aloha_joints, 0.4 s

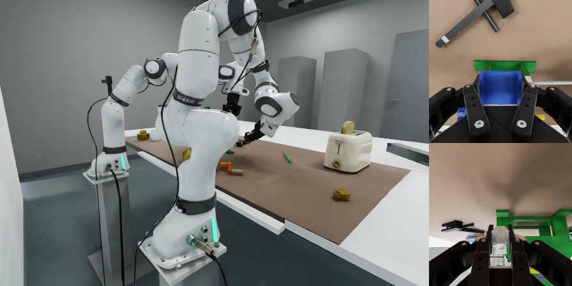R joints 18 6 -9 -133 68 126 55, 496 -158 86, 2 75 -67, -100 3 1, 23. L joints -17 35 -26 -68 7 90 -36, 568 57 173, -22 0 -98, -1 -100 0, 57. Camera -346 -914 327, 62 75 -22, 77 -64 0
[-0.294, 0.613, -0.455, -1.185, 0.127, 1.568, -0.626, 0.65, 0.318, 0.103, -0.152, -2.317, 1.185, 2.197, 0.955, 0.26]

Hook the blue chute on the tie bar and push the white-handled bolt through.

[-0.322, 0.655, -0.460, -1.147, 0.139, 1.546, -0.633, 0.20, 0.318, 0.103, -0.152, -2.317, 1.185, 2.197, 0.955, 0.00]
